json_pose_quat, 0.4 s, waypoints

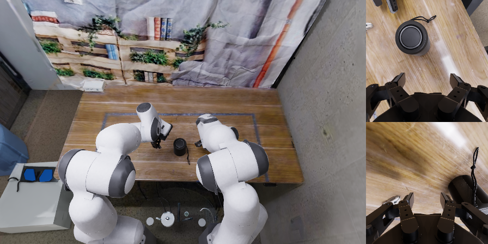R 513 -143 76, 33 41 -85, -57 81 17, 52. L 489 78 135, -1 -22 -98, -88 46 -10, 85. Camera -101 -15 1239, 55 -2 -84, -1 -100 1
{"right": {"position": [0.513, -0.143, 0.076], "rotation": [0.221, -0.270, 0.924, 0.155], "gripper": 0.052}, "left": {"position": [0.489, 0.078, 0.135], "rotation": [0.058, 0.512, -0.852, 0.092], "gripper": 0.085}}

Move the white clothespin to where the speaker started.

{"right": {"position": [0.579, -0.157, 0.071], "rotation": [0.114, -0.066, 0.988, 0.081]}, "left": {"position": [0.489, 0.183, 0.141], "rotation": [0.123, 0.500, -0.834, 0.200]}}
